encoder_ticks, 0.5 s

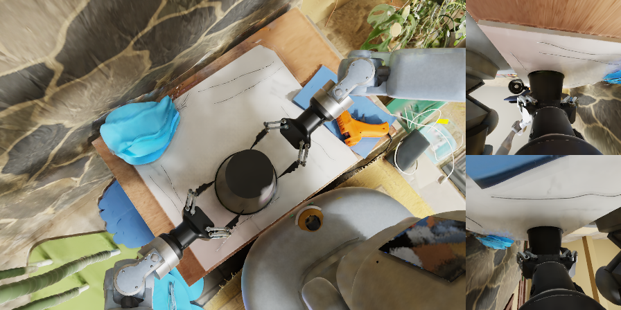R joints -25 51 -46 75 -148 -20 50, 322 39 69, -17 92 -37, -98 -18 0, 93. L joints 61 -33 10 -83 148 27 -50, 300 150 71, 17 -91 -37, 98 19 0, 94. Camera 244 174 1008, 14 -9 -99, -53 -85 0
1758,2628,1521,2900,362,1818,2619,93,2741,1673,2162,1109,3734,2357,1485,94

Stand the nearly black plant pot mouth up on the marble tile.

1759,2641,1517,2910,359,1833,2605,93,2734,1660,2165,1096,3746,2339,1496,93
